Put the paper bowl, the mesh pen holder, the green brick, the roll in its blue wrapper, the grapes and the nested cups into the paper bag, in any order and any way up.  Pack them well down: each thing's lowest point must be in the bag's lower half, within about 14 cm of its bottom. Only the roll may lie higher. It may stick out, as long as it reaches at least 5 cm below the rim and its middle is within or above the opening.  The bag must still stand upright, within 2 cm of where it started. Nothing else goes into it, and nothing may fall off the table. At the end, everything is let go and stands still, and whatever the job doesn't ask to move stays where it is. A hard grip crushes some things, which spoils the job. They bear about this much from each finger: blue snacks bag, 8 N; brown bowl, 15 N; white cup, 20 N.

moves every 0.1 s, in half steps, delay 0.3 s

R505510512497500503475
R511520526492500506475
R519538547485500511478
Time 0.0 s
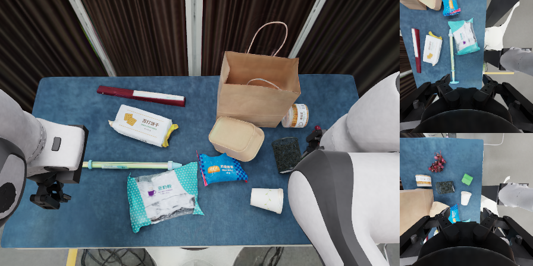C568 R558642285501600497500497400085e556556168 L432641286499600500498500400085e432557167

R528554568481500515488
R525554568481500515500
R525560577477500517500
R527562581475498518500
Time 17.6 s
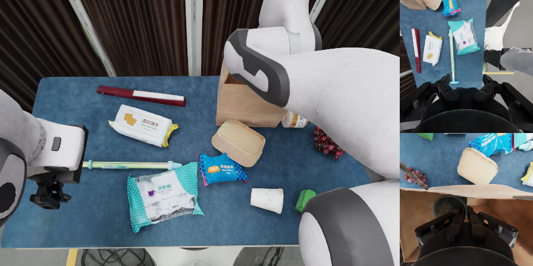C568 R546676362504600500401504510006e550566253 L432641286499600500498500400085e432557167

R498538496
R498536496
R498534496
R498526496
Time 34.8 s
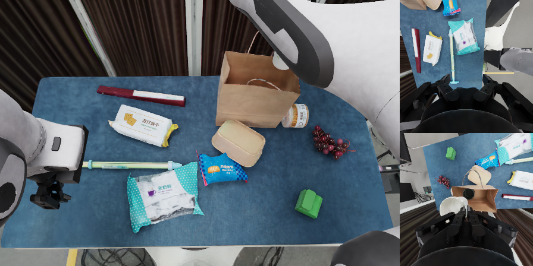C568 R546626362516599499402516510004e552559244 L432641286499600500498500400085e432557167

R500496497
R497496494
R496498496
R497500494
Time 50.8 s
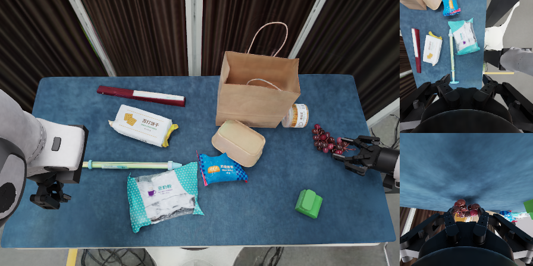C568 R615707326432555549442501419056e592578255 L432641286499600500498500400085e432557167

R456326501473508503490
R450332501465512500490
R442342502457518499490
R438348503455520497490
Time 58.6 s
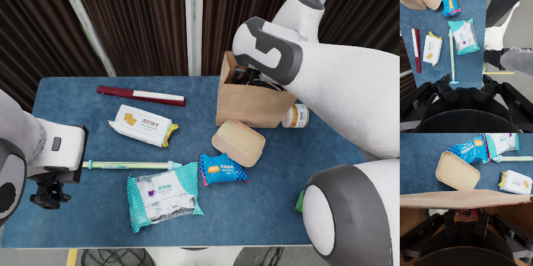C568 R536684360474596491404476515056e553570259 L432641286499600500498500400085e432557167

R497506497507498504507
R497506497506500503500
R500504494
R501502493
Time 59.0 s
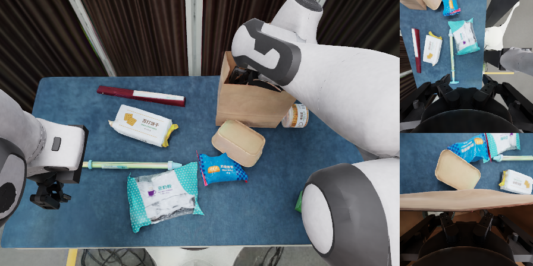C568 R535685361474596492404475514070e553571259 L432641286499600500498500400085e432557167

R503498494
R504494496
R504492496
R503490497
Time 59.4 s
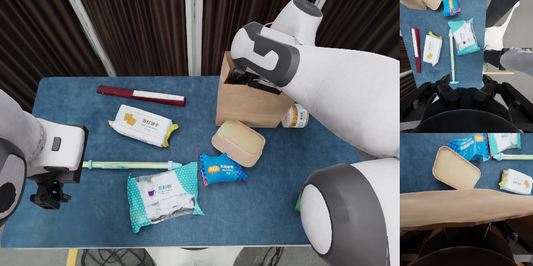C568 R535686360473596493404474514070e553570259 L432641286499600500498500400085e432557167

R500494497
hold
hold
hold
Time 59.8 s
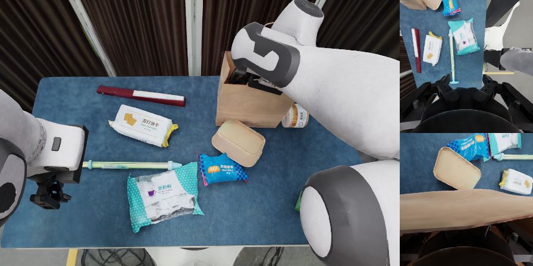C568 R535685360473596494404474514070e553570258 L432641286499600500498500400085e432557167

hold
hold
hold
hold
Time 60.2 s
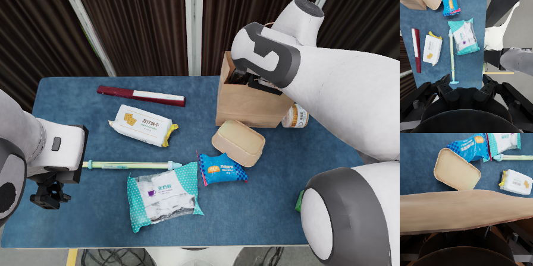C568 R535685360473596494404474514070e553569257 L432641286499600500498500400085e432557167

R501482501
R503462503
R507422504
R511388502
R516356506
R522338509
R534342507498498496500
R547354502500494494500
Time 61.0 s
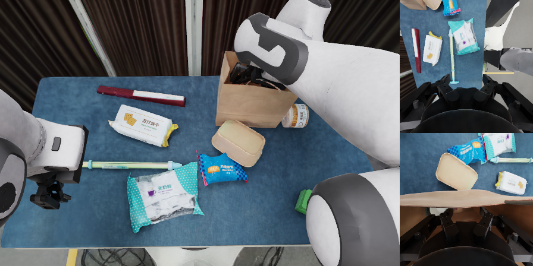C568 R535674360472596494405472513070e553566254 L432641286499600500498500400085e432557167

R568390491500488492512
R583422480501484490512
R582452477502482491509
R585478466502478491500
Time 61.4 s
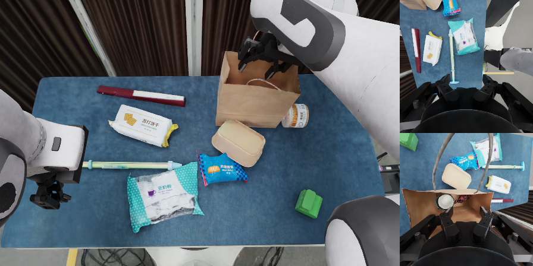C568 R539651361471596495405472510073e555562248 L432641286499600500498500400085e432557167

R587492455502474491500
R592500443504470490500
R571502448502476491500
R568502440504476493500
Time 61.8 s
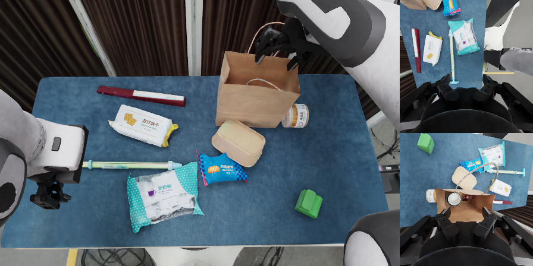C568 R550644358474596496403474501082e557559243 L432641286499600500498500400085e432557167

R566506433505474491500
R574508424507470490500
R562508437505478491500
R560510433508478491500
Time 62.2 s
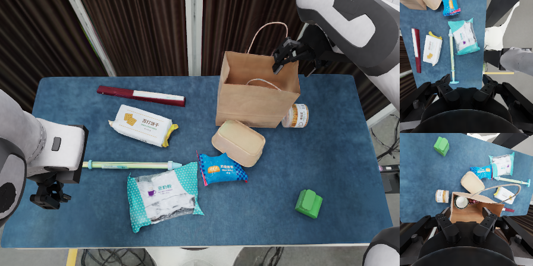C568 R560645351476597494404475489082e559557239 L432641286499600500498500400085e432557167

R560514428508474491500
R562518419509470490500
R552514431507476490500
R549516425508478491500
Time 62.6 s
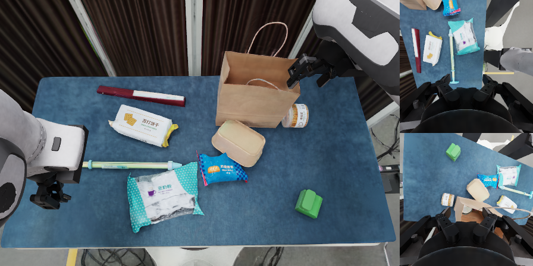C568 R568647343478597495405478477082e560554232 L432641286499600500498500400085e432557167

R547518421508476491500
R549524413508472488500
R542518427507476490500
R537520423507476490500
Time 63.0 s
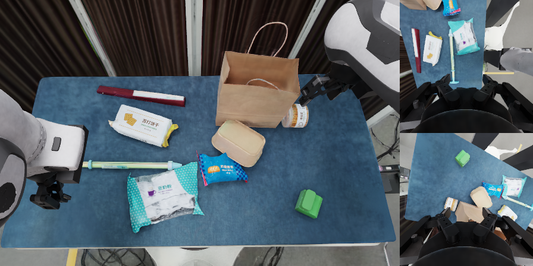C568 R574650333481598495408480465082e561551225 L432641286499600500498500400085e432557167

R534524420507474490500
R537530412508470488500
R533524428507476490500
R530526425508476491500
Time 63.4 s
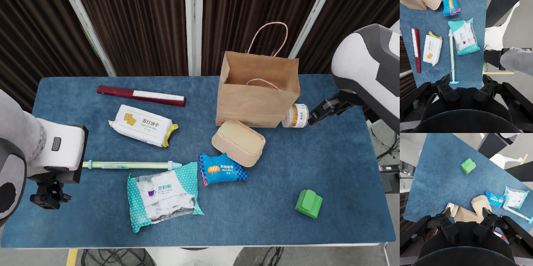C568 R579654323483598495413483454082e561550217 L432641286499600500498500400085e432557167

R527528422508474491500
R528536415508472488500
R525528428507478490500
R522534428507476490500
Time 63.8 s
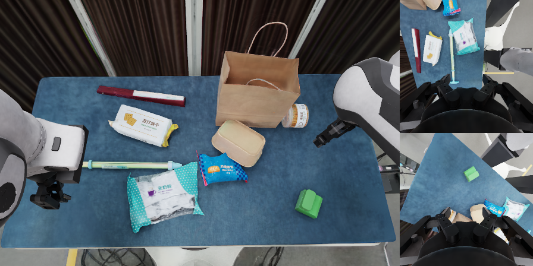C568 R581659313486599496419486444082e562549209 L432641286499600500498500400085e432557167

R519538428508474488500
R520546421508470488500
R518536435507476490500
R515542438507476490500
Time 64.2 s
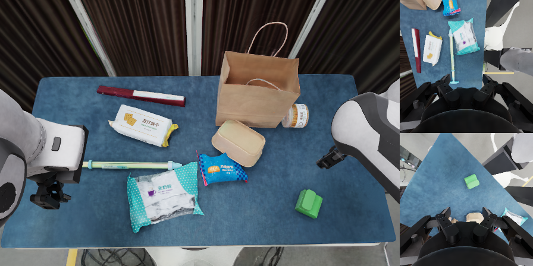C568 R583665302488599496425489434082e562548201 L432641286499600500498500400085e432557167

R517548443507474490500
R517558440506470487500
R516546452505476488500
R515546460504478490500
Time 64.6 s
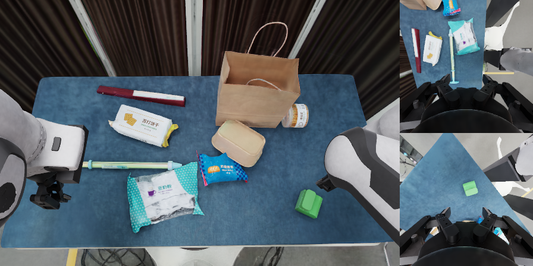C568 R583673293491600497434492426082e562549196 L432641286499600500498500400085e432557167

R514542470505480491500
R517542475505480491500
R517540478505482491500
R518536484502484491500
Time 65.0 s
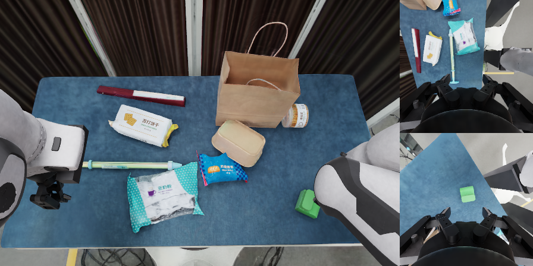C568 R582681286494600498442495419082e562549195 L432641286499600500498500400085e432557167

R519532491502486491500
R521528495501488493500
R523526499501490493500
R521524500501490493500
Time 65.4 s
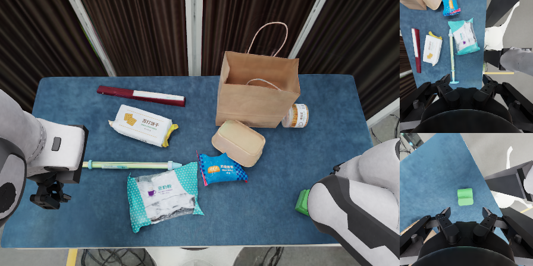C568 R581686282496600499448497415082e562549195 L432641286499600500498500400085e432557167

R523524502500492492500
R520524502498492493500
R520520502500492494500
R520514505500494494500
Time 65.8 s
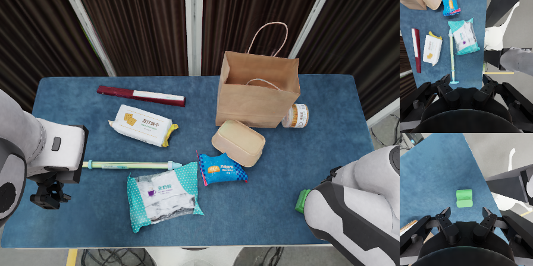C568 R582689281497600500451498413082e562549197 L432641286499600500498500400085e432557167

R520508505500494494500
R519506506500496494500
R519504506500496494500
R519504506500496494500
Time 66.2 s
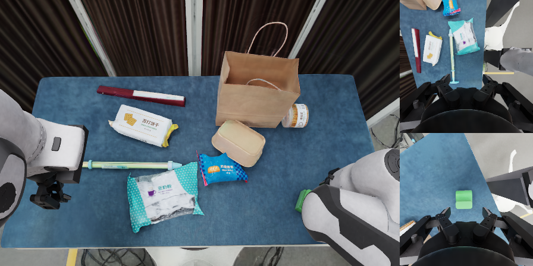C568 R582691281497600500452498412082e562549199 L432641286499600500498500400085e432557167

R517504505
R514502505
R512500505
R507498507
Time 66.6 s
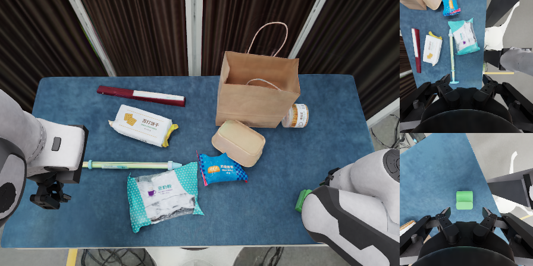C568 R583692281499600500454499411082e563549200 L432641286499600500498500400085e432557167

R503498506
R502498504
hold
hold
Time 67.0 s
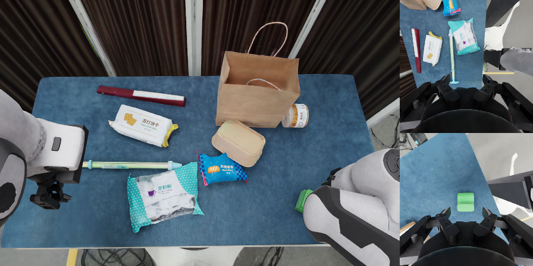C568 R584692282500600500454500411082e563549201 L432641286499600500498500400085e432557167

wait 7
R496510499
R497522497
R499544499
R499564501
R499558501
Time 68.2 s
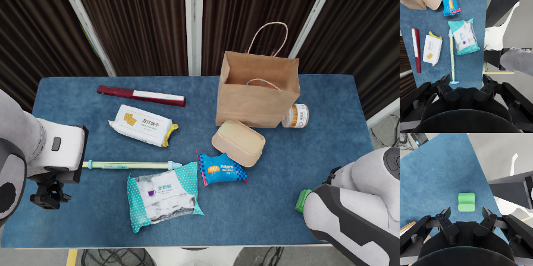C568 R584692282500600499454499411082e563549203 L432641286499600500498500400085e432557167

R494562500
R496558502
R496552504
R499542504
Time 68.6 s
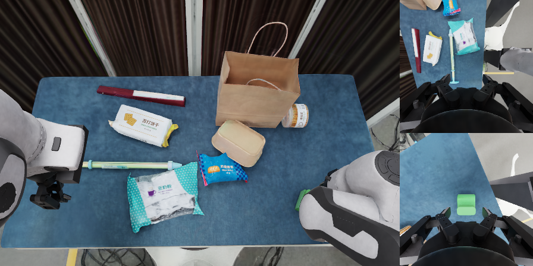C568 R585699281500600498454499411082e563549211 L432641286499600500498500400085e432557167

R500536506501498501500
R502530507
R503526508
R505524510
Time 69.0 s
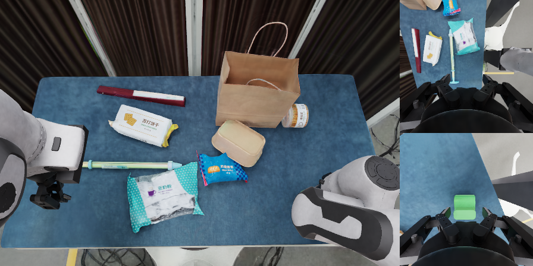C568 R584706281500600498454498411082e564550220 L432641286499600500498500400085e432557167

R505522510
R503522508
R502524510
R500518508
